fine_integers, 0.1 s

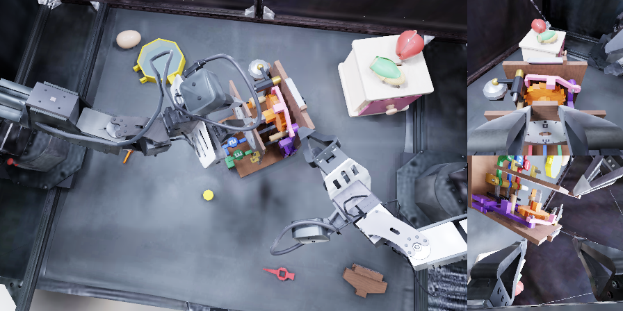R 24 -122 228, 69 55 -48, 18 51 84, 67. L 67 -1 221, 46 -75 -47, -85 -52 1, 27. Camera -128 -18 718, 23 4 -97, 13 -99 -1
2374,-12224,22835,6903,21943,11306,6655,6735,-75,22128,20355,-11376,12142,2749

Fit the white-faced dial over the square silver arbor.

2377,-12225,22851,6927,21935,11327,6738,7073,-707,22074,20336,-11447,12173,1524
